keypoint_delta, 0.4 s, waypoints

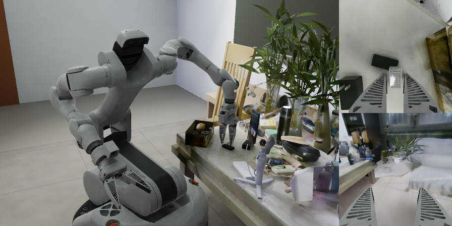R -121 672 997, 62 38 -69, -75 0 -67, 119. L 329 827 1783, 0 100 0, -84 0 54, 46. Base. Camera 846, 0 34 94, 100 0 0

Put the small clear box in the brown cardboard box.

R500500500 L500500499513499492488500508 B500500500
